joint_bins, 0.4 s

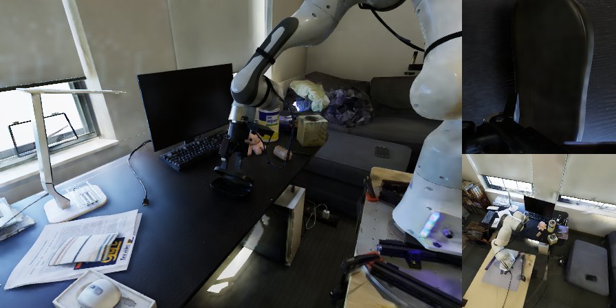R joints -45 35 38 -124 9 149 -16, 560 13 88, 3 42 -91, 4 90 42, 88. Camera 154 625 504, 50 -75 -44, -85 -53 -5

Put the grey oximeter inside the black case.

192 118 80 128 72 132 197 255
